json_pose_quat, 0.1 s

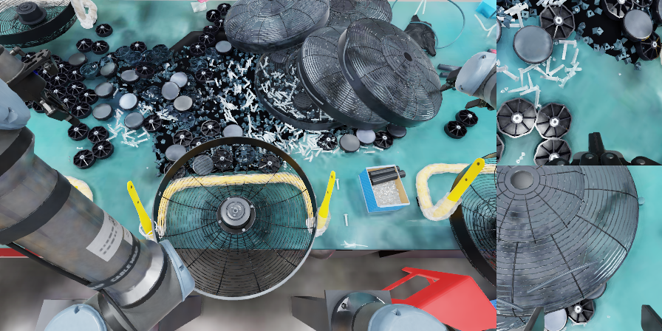R 571 -583 239, 37 12 -92, -44 -85 -28, 87. L 519 496 193, -13 -33 -93, -77 -56 30, 1. Camera 86 -5 819, 42 0 -91, 0 -100 0
{"right": {"position": [0.571, -0.583, 0.239], "rotation": [0.106, -0.948, 0.250, -0.166], "gripper": 0.087}, "left": {"position": [0.519, 0.496, 0.193], "rotation": [0.180, 0.884, -0.432, 0.016], "gripper": 0.001}}

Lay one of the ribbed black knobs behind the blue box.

{"right": {"position": [0.572, -0.588, 0.236], "rotation": [0.102, -0.950, 0.246, -0.163], "gripper": 0.088}, "left": {"position": [0.515, 0.503, 0.190], "rotation": [0.162, 0.892, -0.422, 0.014], "gripper": 0.000}}
